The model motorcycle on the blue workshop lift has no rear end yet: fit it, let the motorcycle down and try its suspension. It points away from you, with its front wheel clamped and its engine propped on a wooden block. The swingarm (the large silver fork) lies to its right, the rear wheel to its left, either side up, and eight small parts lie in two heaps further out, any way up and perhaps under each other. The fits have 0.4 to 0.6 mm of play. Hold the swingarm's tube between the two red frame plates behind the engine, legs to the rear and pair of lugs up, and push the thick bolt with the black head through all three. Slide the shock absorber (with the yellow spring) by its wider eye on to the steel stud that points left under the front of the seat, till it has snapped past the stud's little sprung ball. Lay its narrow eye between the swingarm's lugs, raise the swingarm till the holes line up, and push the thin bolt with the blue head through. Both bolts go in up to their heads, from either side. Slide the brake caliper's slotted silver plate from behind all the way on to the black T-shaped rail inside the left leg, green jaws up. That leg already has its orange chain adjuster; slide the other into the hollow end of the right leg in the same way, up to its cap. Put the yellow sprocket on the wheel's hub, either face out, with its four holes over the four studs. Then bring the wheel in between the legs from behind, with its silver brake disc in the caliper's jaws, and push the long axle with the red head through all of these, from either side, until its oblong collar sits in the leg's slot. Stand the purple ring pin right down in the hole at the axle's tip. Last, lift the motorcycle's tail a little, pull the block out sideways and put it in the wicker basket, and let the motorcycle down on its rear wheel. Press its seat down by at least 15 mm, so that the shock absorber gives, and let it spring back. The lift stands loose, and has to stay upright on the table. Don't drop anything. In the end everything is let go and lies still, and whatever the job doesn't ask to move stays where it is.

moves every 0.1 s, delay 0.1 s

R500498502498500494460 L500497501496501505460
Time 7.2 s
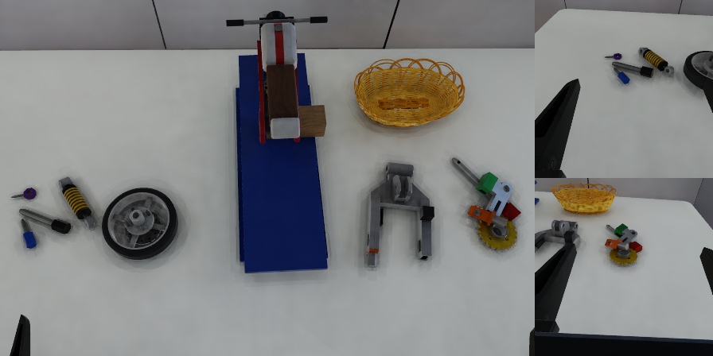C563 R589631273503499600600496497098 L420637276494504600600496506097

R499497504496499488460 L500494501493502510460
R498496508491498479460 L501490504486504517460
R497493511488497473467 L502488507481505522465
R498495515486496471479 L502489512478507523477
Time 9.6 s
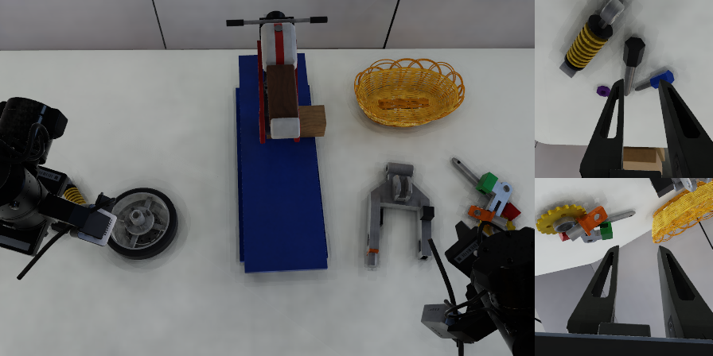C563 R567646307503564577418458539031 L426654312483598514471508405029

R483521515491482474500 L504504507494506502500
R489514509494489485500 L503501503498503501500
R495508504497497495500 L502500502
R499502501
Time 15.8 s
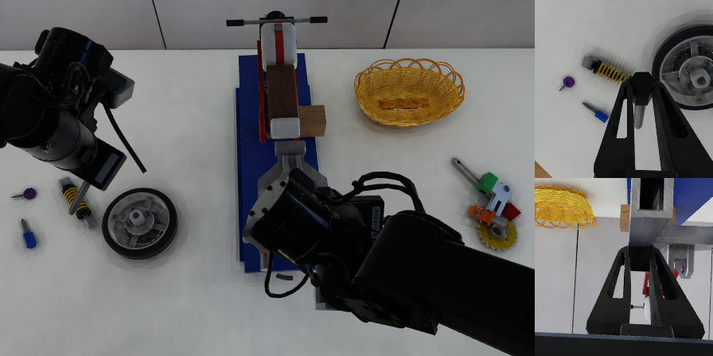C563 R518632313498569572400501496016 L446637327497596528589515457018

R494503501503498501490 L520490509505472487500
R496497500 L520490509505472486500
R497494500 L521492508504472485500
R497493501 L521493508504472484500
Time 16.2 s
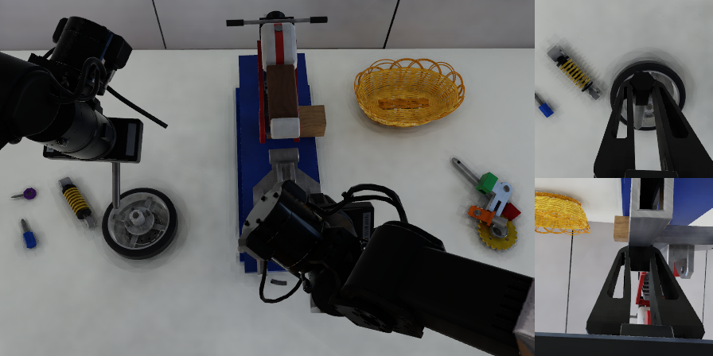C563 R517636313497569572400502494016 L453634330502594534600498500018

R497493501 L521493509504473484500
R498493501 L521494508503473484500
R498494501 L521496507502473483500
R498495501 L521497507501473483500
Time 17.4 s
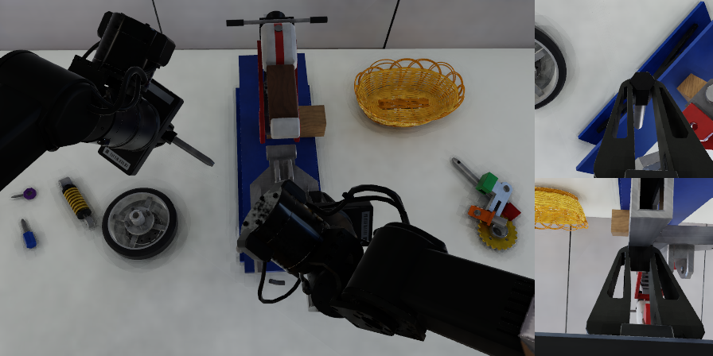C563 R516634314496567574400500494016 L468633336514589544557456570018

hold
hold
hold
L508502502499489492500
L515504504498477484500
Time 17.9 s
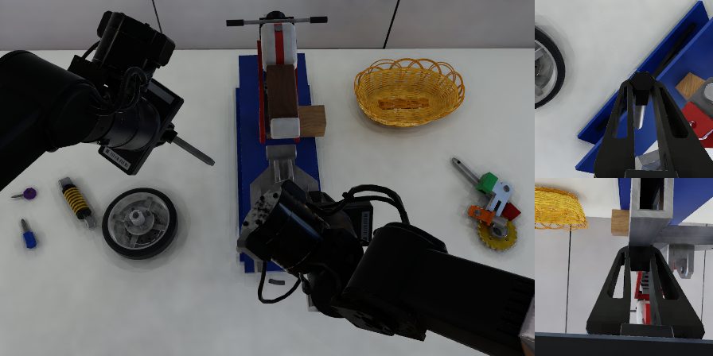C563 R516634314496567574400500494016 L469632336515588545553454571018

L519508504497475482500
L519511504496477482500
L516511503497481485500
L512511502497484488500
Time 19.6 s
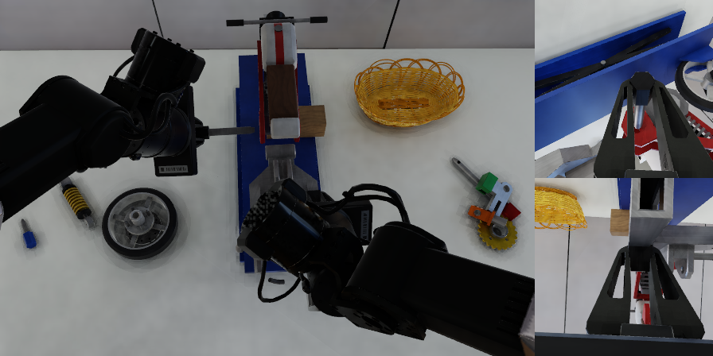C563 R516634314495567574400501493016 L479637339524583550496450586018

R499500504
R499500502
hold
hold
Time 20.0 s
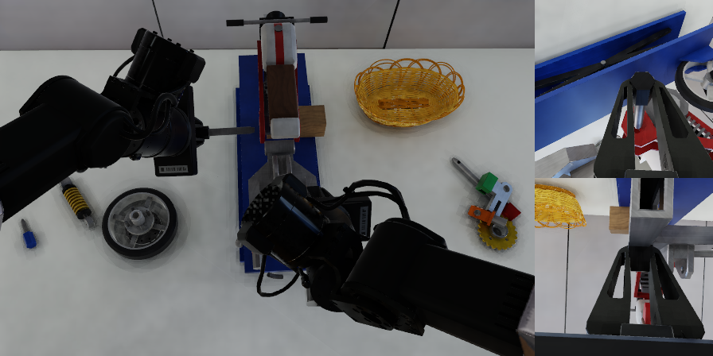C563 R516634315495567574400500494016 L479637339524583550495450586018

R501501503
R501501505
R501501506
R500501506
R499500506
R499500506
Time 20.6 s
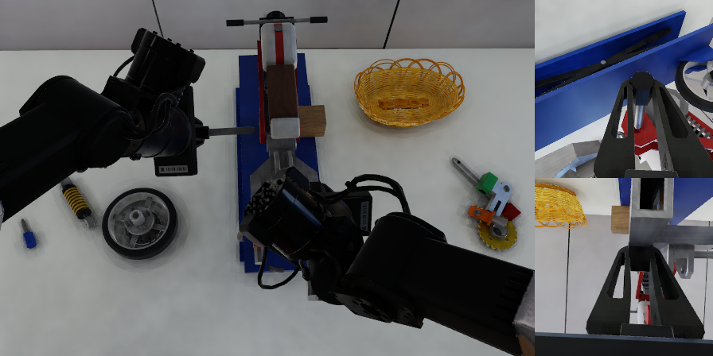C563 R516634317495567574400500494016 L479637339524583550495450586018

R500500505
R500500502
hold
hold
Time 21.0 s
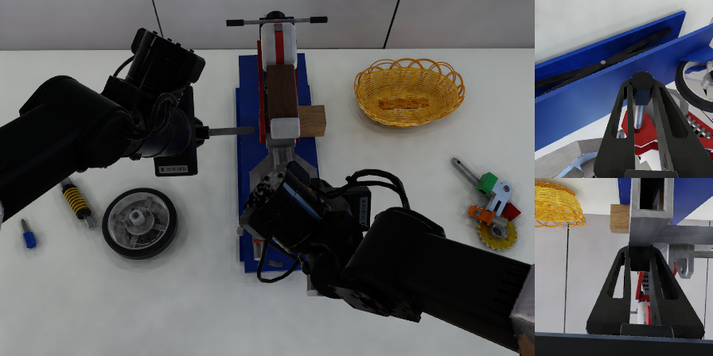C563 R516634318495567574400500494016 L479637339524583550495450586018

R499500504
R499500507
R499500508
R499501508
R499500508
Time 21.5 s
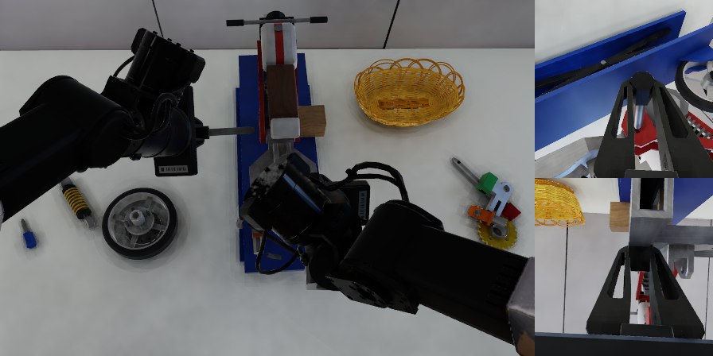C563 R516634320495567574400500494016 L479637339524583550495450586018

R499500508
R499500505
R499501502
hold
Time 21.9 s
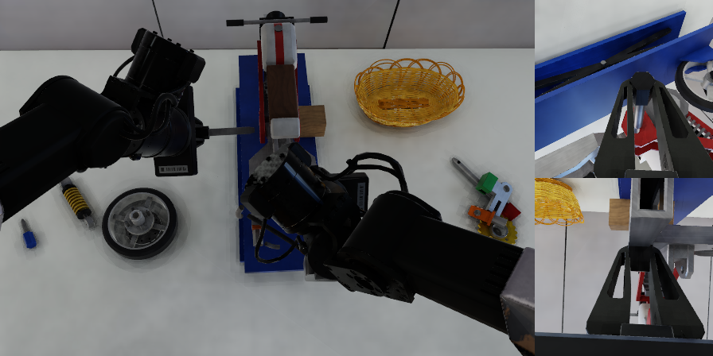C563 R516634322496567574400500494016 L479637339524583550495450586018

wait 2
R499500499499501501490 L502499500500500501500
R498499498 L504499499500500502500
R499499498 L503498500
L502498500
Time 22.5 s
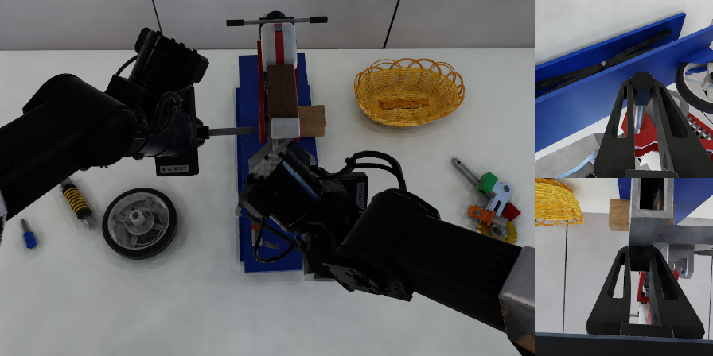C563 R516634322496567574400500495016 L479637338522584550496450587018

hold
hold
L501499500
R500501498501499500490
hold
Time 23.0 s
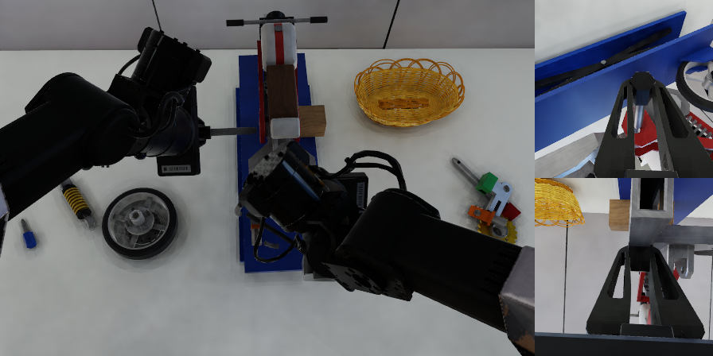C563 R516634322496567574400499495016 L479636338522584550496450586018

hold
hold
hold
hold
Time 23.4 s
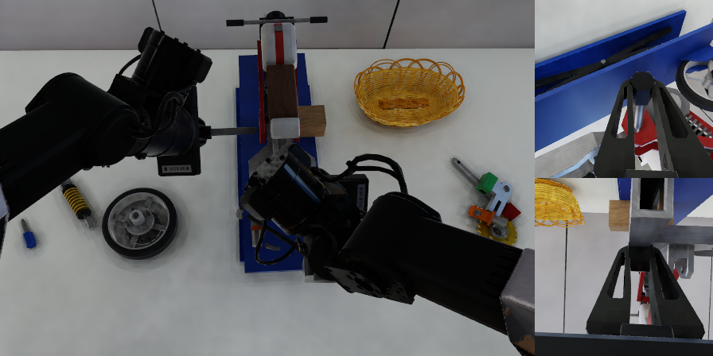C563 R516634322495567574400499495016 L479636338522584550496450586018

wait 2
L502500500
L504500499
L505500500
L504500500
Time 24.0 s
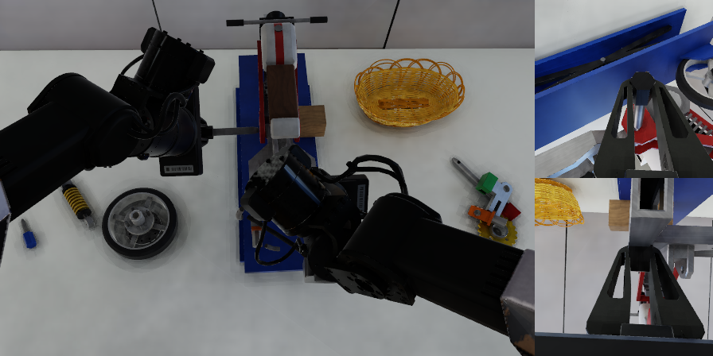C563 R516634322495567574400499494016 L480636338522584550496450586018

L504500500
L504500500
L505500500
L505500501
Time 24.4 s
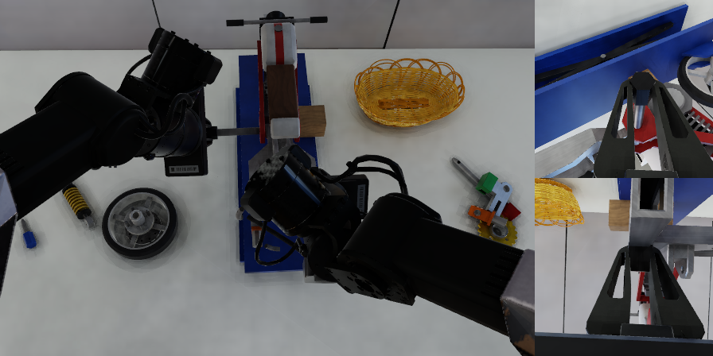C563 R516634322495567574400499494016 L482636338522584550496450586018

L505500500
L504500500
L503500500
hold
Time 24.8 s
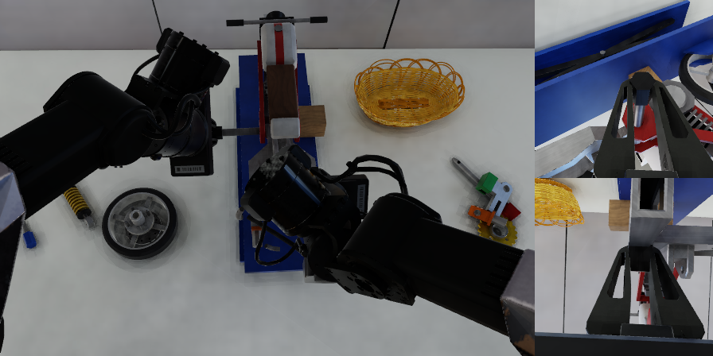C563 R516634322495567574400499494016 L483636338522584550496450586018

hold
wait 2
L505500501
L510500501
L514500501
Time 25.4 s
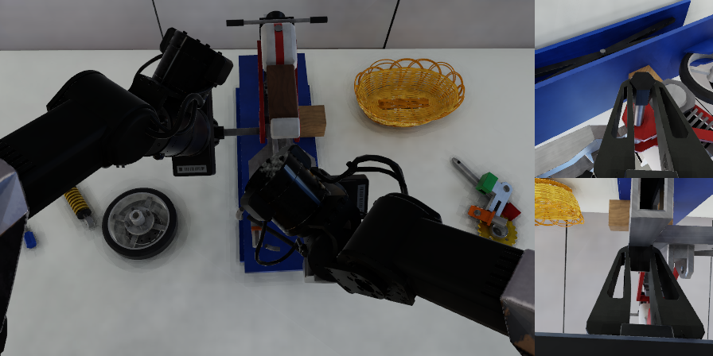C563 R516634322495567574400499494016 L484636338521584550496450587018

L516500501
L510500500
L509500500
L508501500
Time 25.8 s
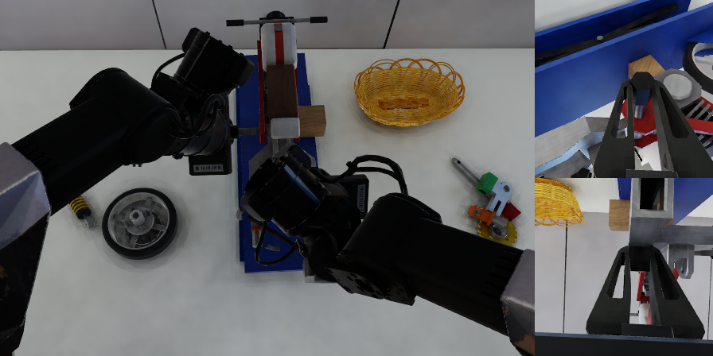C563 R516634322495567574400499494016 L489636339522584550496450586018

L510500500
L509499500
L508499500
L508500500
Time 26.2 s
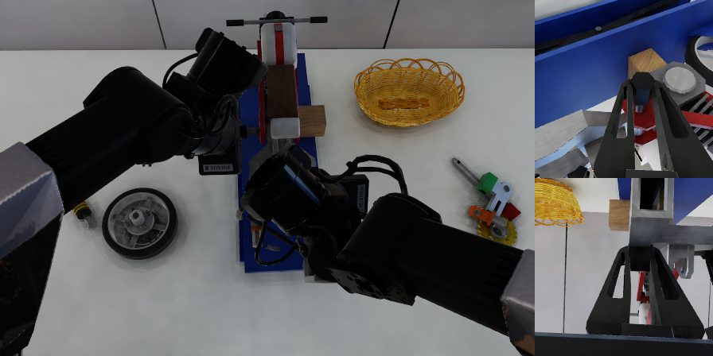C563 R516634322495567574400499494016 L492636339522584550496450586018

L507500500
L504500500
hold
hold
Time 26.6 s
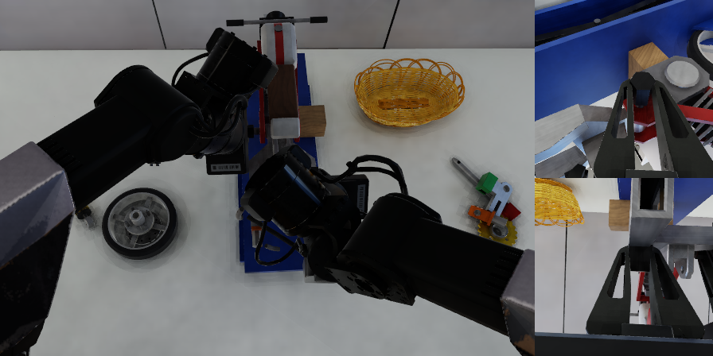C563 R516634322495567574400499494016 L494636339522584550496450586018

hold
L502500500
L504500500
L505500500
L506500500
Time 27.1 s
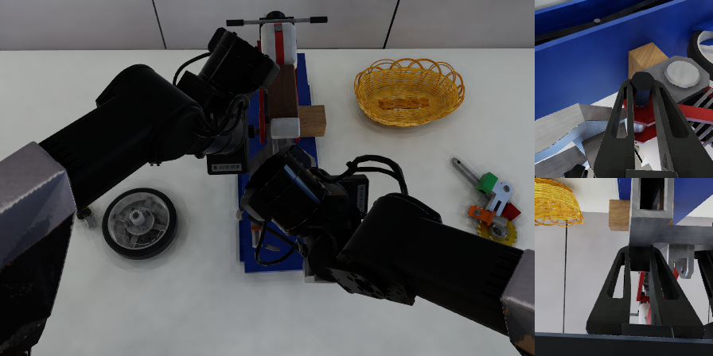C563 R516634322495567574400499494016 L494636339521584550496450586018

L508500500
L509500500
L507500500
L503500500
